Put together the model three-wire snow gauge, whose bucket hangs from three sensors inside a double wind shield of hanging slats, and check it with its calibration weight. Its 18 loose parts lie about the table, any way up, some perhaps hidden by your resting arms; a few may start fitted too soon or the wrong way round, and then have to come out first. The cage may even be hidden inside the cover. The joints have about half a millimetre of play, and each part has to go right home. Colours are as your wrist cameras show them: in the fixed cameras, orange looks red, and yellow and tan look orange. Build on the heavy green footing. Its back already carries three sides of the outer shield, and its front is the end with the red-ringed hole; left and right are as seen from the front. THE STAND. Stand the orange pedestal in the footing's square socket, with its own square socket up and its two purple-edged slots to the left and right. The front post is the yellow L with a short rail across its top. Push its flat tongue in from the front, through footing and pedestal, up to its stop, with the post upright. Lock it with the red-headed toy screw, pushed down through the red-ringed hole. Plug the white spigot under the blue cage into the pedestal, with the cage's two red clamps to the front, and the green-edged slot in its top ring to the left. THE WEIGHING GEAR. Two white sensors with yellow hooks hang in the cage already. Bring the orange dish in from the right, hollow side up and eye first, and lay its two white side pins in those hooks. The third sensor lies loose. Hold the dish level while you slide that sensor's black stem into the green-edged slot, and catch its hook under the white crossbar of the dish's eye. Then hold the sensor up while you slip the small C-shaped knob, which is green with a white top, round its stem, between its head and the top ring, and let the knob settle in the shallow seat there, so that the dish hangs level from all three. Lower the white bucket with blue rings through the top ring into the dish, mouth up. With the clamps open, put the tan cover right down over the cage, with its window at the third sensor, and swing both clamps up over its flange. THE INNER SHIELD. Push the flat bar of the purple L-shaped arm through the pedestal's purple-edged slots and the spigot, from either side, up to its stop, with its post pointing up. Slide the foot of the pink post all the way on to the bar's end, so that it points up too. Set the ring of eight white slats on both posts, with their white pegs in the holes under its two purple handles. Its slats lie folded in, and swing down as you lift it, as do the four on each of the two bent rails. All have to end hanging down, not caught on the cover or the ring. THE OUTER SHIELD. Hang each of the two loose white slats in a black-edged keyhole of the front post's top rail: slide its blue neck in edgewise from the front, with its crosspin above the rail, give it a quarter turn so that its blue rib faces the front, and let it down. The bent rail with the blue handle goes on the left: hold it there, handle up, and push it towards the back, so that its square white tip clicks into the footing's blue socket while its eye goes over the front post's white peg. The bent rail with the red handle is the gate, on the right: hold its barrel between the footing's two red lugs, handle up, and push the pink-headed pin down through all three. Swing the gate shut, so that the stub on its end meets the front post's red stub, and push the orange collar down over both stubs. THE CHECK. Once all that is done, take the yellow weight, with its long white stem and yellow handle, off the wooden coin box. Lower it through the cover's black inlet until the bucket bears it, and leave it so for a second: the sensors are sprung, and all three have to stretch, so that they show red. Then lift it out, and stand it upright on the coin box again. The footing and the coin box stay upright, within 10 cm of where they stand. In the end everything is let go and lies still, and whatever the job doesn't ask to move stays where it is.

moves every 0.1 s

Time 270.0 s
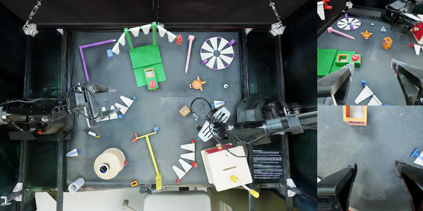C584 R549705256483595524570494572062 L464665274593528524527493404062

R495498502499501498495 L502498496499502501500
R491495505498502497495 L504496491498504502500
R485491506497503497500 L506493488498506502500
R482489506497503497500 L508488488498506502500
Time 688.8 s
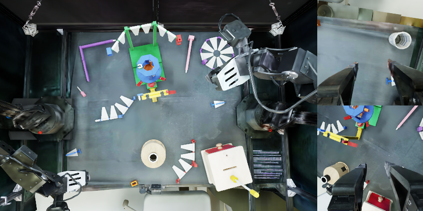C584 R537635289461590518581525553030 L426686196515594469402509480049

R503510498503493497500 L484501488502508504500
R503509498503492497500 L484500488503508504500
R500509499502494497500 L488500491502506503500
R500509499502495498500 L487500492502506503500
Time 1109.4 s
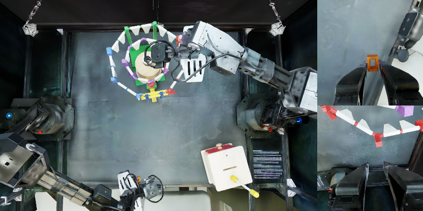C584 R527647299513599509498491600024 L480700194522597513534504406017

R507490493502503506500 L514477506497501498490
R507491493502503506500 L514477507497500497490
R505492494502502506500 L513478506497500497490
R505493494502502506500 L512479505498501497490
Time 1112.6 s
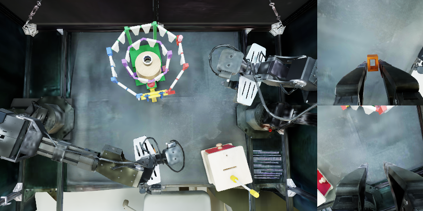C584 R548639287469593520528488595024 L495676226519598510531504405017

R504505494499503505500 L506476512498501496490
R505505496499503505500 L506477512498501497490
R503505497500503504500 L506478510498501497490
R503506497500503504500 L506478510498501497490
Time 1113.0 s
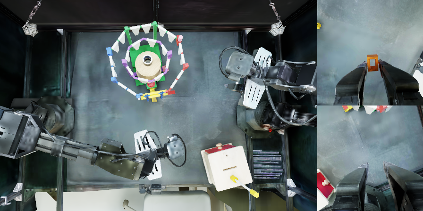C584 R551640285463590521532491594024 L496672231519598510531503405017

R503506496499503504500 L505478511498502496490
R503507495499502505500 L505476511498502496490
R503507496499502505500 L505476512499501496490
R503508496499503505500 L504477512499501496490
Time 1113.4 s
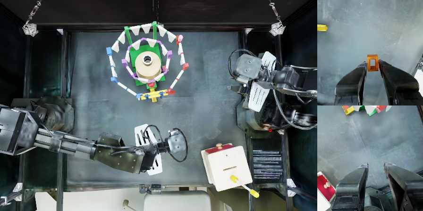C584 R553641283457588522535493593024 L496669236519598509530503405017

R503507496499503505500 L504477512498502496490
R503507496499503505500 L505476513498502496490
R502506496499502504500 L505478511498501496490
R499506498 L504479511499501496490
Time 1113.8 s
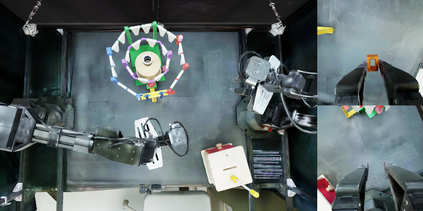C584 R556642282453585523538496592024 L496666241520598508529502404017

R497505499 L503478511499502496490
R496505500 L503478512499502497490
R496504500 L503477513499501496490
R496504500 L503478513499501496490
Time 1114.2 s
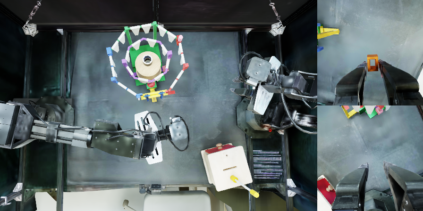C584 R556642282452585523538496592024 L496663245520598508528503404017

R496504500 L503477513498502496490
R496503500 L504476513498502496490
R497502500 L503478511499502496490
L505481511499501496490
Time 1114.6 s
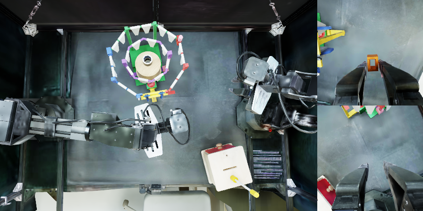C584 R555643282453585523538497592024 L496660250520598508527502404018

L506482512499502496490
L507482514499502496490
L508484515499502496490
L508486515499502497490
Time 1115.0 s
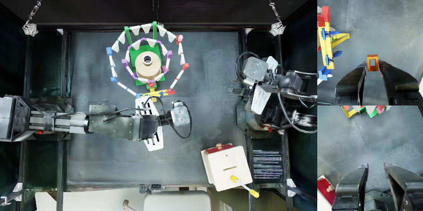C584 R555643282453585523538497592024 L497657255522597507526501403018

L508487515499502497490
L509489514500502497490
L508491511
L509493510
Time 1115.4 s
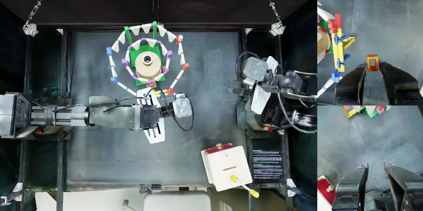C584 R555643282453585523538497592024 L499655260523597507525501403018

L510494512
L511495514499502498490
L512496514499502498490
L511495514499502498490
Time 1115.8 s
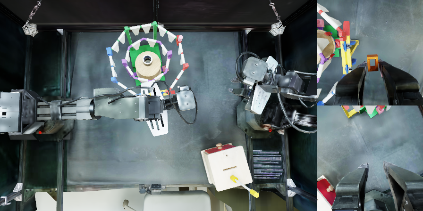C584 R555643282453585523538497592024 L501655265523597507524501403018

L511495513500502497490
L511495513500502497490
L511495511500502497490
L510495511500502497490
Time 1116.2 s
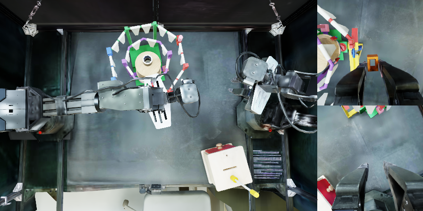C584 R555643282453585523538497592024 L504655270524597507522501403018

L509495510499502497490
L509495510499502497490
L509494509
L508494508
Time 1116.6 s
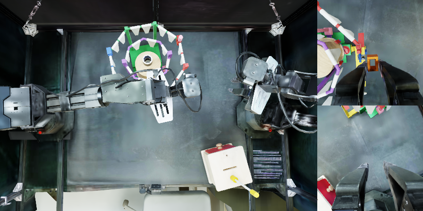C584 R555643282453585523538497592024 L506656274525597506522501402018

L507495506
L506494505
L506494505
L506494505500502498490
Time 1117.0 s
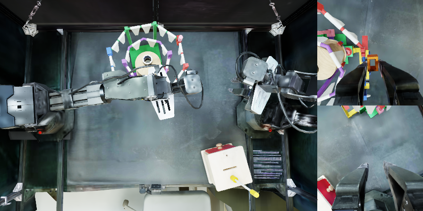C584 R555643282453585523538497592024 L506656276525597506522500402018

L506494505500502498490
L505494504500502497490
L505493504500501497490
L505494504
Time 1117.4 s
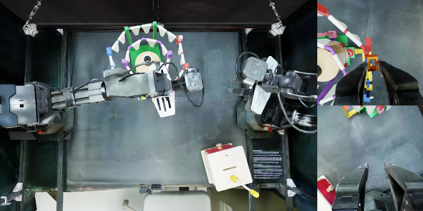C584 R555643282453585523538497592024 L507656278525597506521501402018

L505494503500502497490
L506494503500502498490
L506493504500502497490
L506494504
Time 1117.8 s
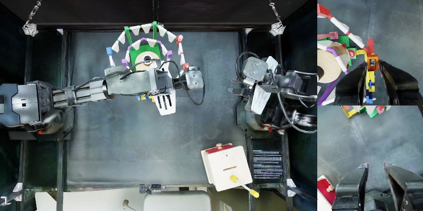C584 R555643282453585523538497592024 L508656279525597506520501402018

L505494504
L506494504
L506493503
L505493502
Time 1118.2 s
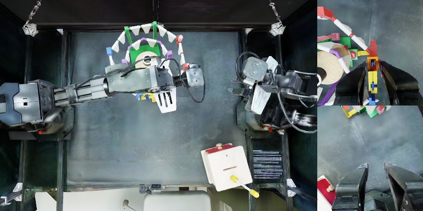C584 R555643282453585523538497592024 L508657281525597506520501402018

L504493500
L504493499
L503492499
L504493499
